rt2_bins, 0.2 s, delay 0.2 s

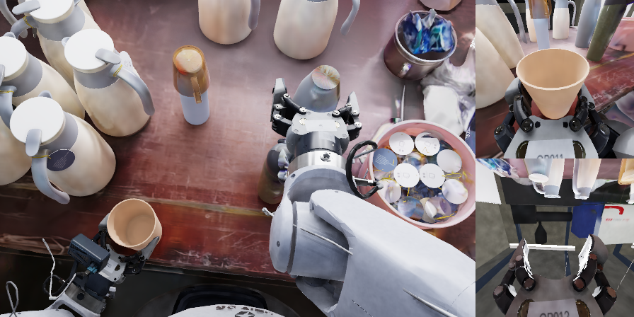R 443 -64 369, 93 1 -37, -2 100 -3, 103. L 268 221 74, 91 -41 -3, -41 -91 0, 93. Camera 142 26 874, 34 1 -94, 12 -99 3

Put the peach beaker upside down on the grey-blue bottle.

0 127 120 133 128 126 130 46 128 128 128 128 128 128 149
